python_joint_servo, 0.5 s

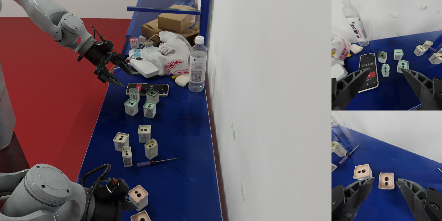R joints -149 -27 121 -124 63 29 -4, 355 -334 52, 66 19 -73, 27 -96 0, 60. L joints 81 -1 -47 -129 -74 10 14, 393 205 93, 68 -39 -62, -50 -87 0, 78. Camera 341 -704 645, 17 77 -61, 98 -22 0
right.servo_j([-2.593, -0.473, 2.110, -2.172, 1.108, 0.503, -0.069])
right.gripper.move(0.060)
left.servo_j([1.419, -0.010, -0.812, -2.251, -1.293, 0.183, 0.248])
left.gripper.move(0.078)

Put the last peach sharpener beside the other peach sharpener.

right.servo_j([-2.626, -0.526, 2.273, -2.251, 1.143, 0.626, -0.047])
right.gripper.move(0.079)
